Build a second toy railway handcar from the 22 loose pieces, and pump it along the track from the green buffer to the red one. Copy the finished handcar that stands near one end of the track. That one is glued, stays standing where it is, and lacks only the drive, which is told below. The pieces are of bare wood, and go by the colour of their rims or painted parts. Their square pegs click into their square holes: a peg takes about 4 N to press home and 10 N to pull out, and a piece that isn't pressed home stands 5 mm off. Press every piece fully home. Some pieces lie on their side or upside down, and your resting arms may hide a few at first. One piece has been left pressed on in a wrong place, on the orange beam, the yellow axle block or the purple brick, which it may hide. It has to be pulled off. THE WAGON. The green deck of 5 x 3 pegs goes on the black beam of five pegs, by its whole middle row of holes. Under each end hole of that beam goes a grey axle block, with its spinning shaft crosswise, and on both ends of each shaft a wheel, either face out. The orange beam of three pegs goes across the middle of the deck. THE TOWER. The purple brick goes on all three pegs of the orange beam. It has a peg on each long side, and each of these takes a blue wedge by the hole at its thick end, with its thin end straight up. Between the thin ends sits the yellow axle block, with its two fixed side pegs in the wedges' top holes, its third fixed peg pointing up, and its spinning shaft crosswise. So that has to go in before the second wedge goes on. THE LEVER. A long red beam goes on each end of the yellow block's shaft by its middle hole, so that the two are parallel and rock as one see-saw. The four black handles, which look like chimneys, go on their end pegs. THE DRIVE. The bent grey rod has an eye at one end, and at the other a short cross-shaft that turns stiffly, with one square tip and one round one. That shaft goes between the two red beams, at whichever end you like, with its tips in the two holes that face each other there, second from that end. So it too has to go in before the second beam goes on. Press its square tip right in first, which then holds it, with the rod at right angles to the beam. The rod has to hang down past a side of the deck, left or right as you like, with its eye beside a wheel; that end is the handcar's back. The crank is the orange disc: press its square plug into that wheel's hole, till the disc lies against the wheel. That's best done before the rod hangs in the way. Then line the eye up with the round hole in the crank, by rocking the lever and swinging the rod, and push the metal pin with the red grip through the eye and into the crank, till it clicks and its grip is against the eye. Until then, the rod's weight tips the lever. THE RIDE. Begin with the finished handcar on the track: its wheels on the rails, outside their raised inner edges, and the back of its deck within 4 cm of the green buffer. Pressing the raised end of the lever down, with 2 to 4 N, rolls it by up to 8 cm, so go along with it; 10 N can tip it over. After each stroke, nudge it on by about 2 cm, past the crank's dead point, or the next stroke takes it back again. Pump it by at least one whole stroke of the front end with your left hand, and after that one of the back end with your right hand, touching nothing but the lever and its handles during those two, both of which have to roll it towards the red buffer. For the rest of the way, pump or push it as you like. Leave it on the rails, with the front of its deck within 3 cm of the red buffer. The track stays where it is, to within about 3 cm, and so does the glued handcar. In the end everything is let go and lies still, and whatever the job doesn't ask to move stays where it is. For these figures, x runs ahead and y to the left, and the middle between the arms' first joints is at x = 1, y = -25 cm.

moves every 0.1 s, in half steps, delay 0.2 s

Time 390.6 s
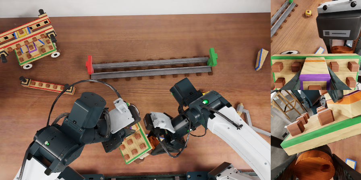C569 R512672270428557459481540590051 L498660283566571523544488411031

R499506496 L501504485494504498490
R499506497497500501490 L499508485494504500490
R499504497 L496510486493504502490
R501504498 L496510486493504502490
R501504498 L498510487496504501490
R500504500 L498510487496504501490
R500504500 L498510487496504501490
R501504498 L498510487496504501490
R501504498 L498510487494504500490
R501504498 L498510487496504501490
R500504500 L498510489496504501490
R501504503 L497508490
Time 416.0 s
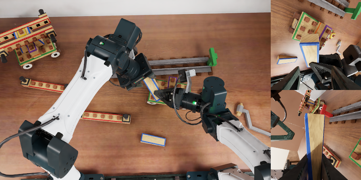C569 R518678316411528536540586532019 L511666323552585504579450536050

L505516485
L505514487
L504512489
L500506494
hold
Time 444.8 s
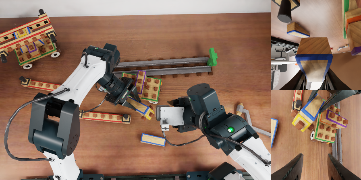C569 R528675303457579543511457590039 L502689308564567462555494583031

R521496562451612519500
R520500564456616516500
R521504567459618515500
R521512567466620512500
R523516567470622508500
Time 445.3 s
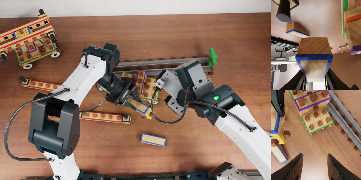C569 R530675314477591536570490570039 L502689308564567462555494583031

R524524565475620506500
R523528567482616504500
R524542559487600500500
R522550552492584499500
R521552537497554497500
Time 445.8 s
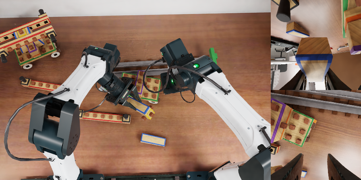C569 R531680326498596527600500509039 L502689308564567462555494583031

R519548532501532498500
R517530519501516496500
R518528502496508492500
R518528496494506492500
R517526493493504491500
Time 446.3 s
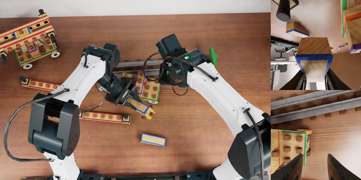C569 R532686332501596527599502487039 L502688308564567463555494583031

R517526493493502491500
R517526495494502492500
R515522495494502492500
R511512498498500495500
R506504500
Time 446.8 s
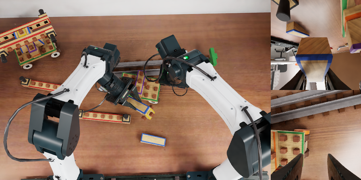C569 R533688332504597525599499485039 L502688308564567463555494583031

R504500499
hold
hold
hold
R478488507500500500529 L476482513508496501490
R457478513500500500529 L453464526515494501490
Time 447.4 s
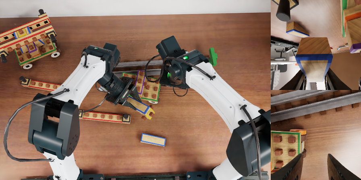C569 R534689331506597525599498485039 L502688308564567463555494583031

R417462526501502503514 L417436537528490505490
R380444534506504506500 L391418551540488507490
R362446530508506507500 L390422542541490510490
R363456522508508507500 L400434533538492511490
R394490518506510506500 L437468518524500510490
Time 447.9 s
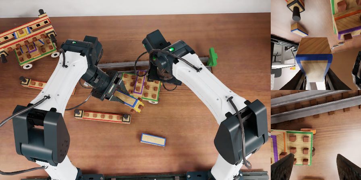C569 R520684335507597522599496486067 L487674313566572478547484587031

R421516519506510506500 L466492513514504507490
R458530517505508504500 L486506510507506505490
R472530520507506505500 L491506507505504504490
R481514512505502504500 L491506507
R487510500 L491506507
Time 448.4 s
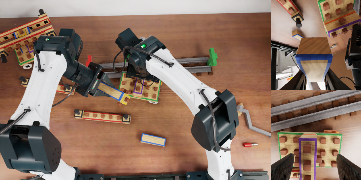C569 R507688339506597524598498482067 L480669314564576486546477586031

R491510495 L493506508
R491508497 L495504507
R491508497 L498504506
R491508497 L499506504
R491506497 L499506504
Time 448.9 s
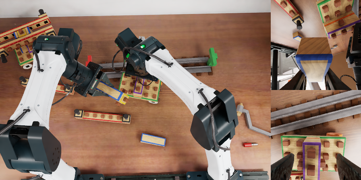C569 R507688339506597524598498482067 L479669315563577487548476585031

R491502497 L499506502
R492500497 L501506503
R496498499 L502504501
hold
hold
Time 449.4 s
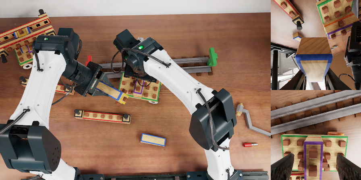C569 R506689338506597524598498482067 L479670315563577486548476585031

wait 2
R499514504
R495526507
R501528503
R504534499498500495500
R506530502
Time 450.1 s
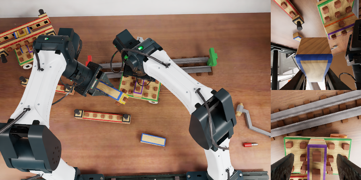C569 R505691340505597525598500482067 L479670315563577486548477585031

R506528502
R506524500
R506522500
R506522500
R508522501
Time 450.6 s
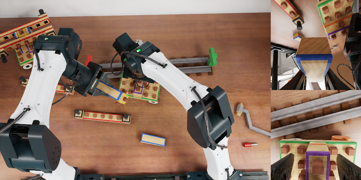C569 R504695340506596526598499481067 L479670315563577486548477585031

R508522501
R510522501
R510516501
R511512500
R510508501
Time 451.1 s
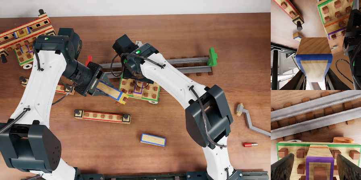C569 R504698341506596526598499481067 L479670315563577486548477585031

R510508501
R510508501
R510508501
R509506499
R504504499
R504502501
hold
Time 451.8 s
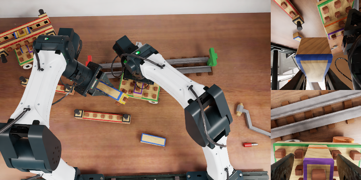C569 R504699340507597525598498482067 L479670315563577486548477585031

hold
hold
hold
R502498501500500500460
R502500501500500500460
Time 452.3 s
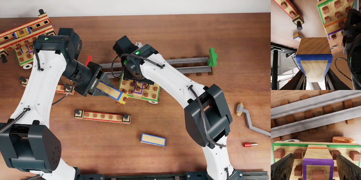C569 R505699340507597525598498482067 L479670315563577486547477585031

R500500500500500500460
R498500499500500500469
R498500499500500500470
R498500499500500500470
R500500500
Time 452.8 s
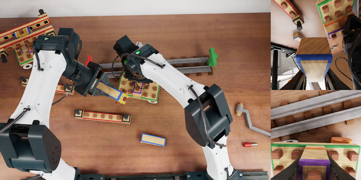C569 R505699341507597525598498482031 L479670315563577486547477585031

hold
R498498499
R498500499
R498474499
R499448497
R496412501
R488380511506500506490
R505376510512494513490
R529388502514488515490
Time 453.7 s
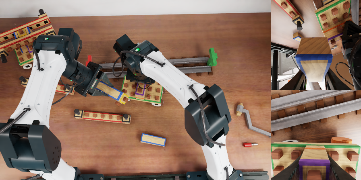C569 R507693338513598518598491482031 L479670315563577486547477585031

R560420481511484512490
R574430469512482513490
R559436470513482511490
R550454465511480510490
R547474463511480510490
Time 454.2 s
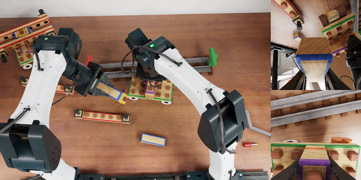C569 R519687335510598520599492488031 L479670315563577486547477585031

R542478464509482510490
R542484464509484510490
R534486469512484513490
R532490469511486510490
R521492478509490510490
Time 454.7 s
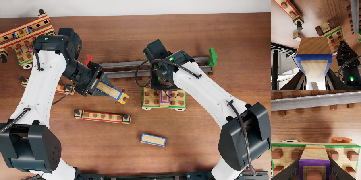C569 R529693327507598521600494498031 L479670315563577486547477585031

R506492489509492510490
R497490497511494510490
R496484501511496510490
R497482501509498510490
R499482502508498507490
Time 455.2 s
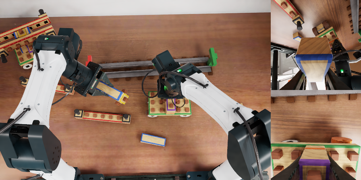C569 R532699324504597522600495502031 L479670315563577486547477585031

R502486501507498505490
R504490501508500503490
R504496501508500503490
R506502502506500502490
R506502502
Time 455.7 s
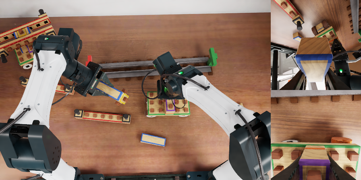C569 R531699324502597523600498503031 L479670315563577486547477585031

R504502501
R504502501
R504502501
R503502503
R503502503
R503502503
R503502503
R503502503
R504502501504500501528
R504502501504500501528
R504500501502500501522
R504496501
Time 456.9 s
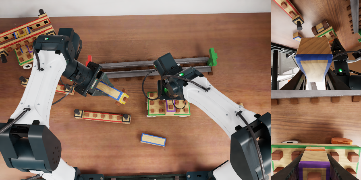C569 R531700324501597525600498503057 L479670315563577486547477585031

R504494501
R502496501
R503466492
R501438484
R497402478490516518500 L514494513516510497490
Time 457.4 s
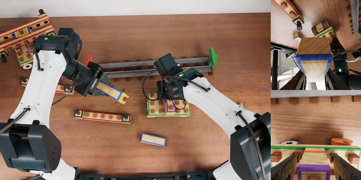C569 R532700323502597524600497503057 L479670315563577486547477585031

R486372487485534537500 L531486526532522494490
R471372498475556559500 L560466542556540490490
R460384499464570572500 L584450550575556486490
R453392496453576579500 L596436548584564483490
R446396496448578583500 L599430539586568483490
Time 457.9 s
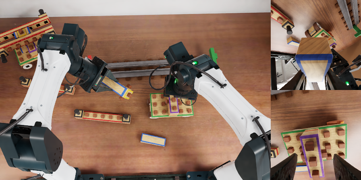C569 R536683318492599507597509479057 L487667322564576496557455569031

R444396504441578583500 L590432527579562485490
R445392506437578584500 L581434518572554487490
R448384516438576582500 L560448510556542490490
R450376521438572580500 L547456506545534492490
R445392523445560572500 L527468501532522494490
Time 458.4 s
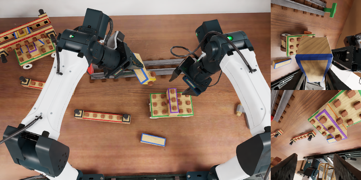C569 R534666319448585490562530427057 L505655329573568507567427516031

R442412522454550565500 L515480501520514496490
R437448512466530548500 L504488499513508498490
R435478503476518532500 L503488499511506500490
R453490490481508519500 L503488497509506499490
R465486479483502513500 L503490497509506499490
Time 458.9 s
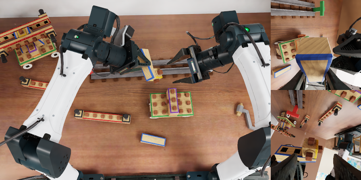C569 R527655325422562495527526407057 L509652329575566508566425503031

R474476483490500511500 L503490497507504498490
R478476484494498511500 L503490499504504499490
R478478484497498509500 L501492496
R480478485497496509500 L501492498
R484480486497496508500 L499496497
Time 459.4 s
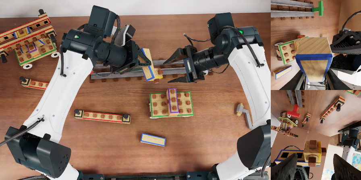C569 R525656324420560493524521405057 L509651329575565508566425499031

R491484490500498506500 L499496497
R495486496
R497490497
R499494497
hold
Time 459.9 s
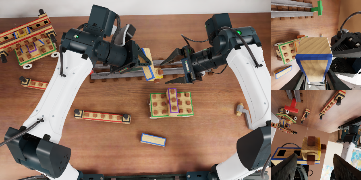C569 R523654323418557491524520405057 L509651329575565508566425499031

hold
hold
R489508502
R476516502
R477518500
R480522495
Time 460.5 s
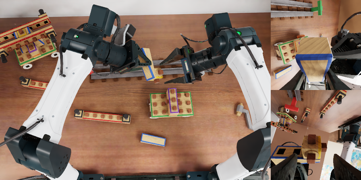C569 R521654323418557492525523406057 L509651329575565508566425499031

R484522499
R484522499
R488520498
R490520499
R492520499
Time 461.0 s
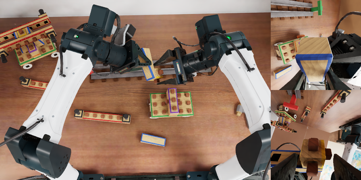C569 R516656323418556491525522406057 L509651329575565508566425499031

R492520499
R494520500
R494520500
R498518499
R500516500
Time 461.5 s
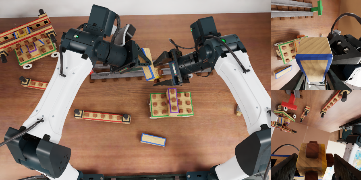C569 R514658322417556491525522406057 L509651329575565508566425499031

R502512501
R502512501
R502512501
R502512501
R502510501
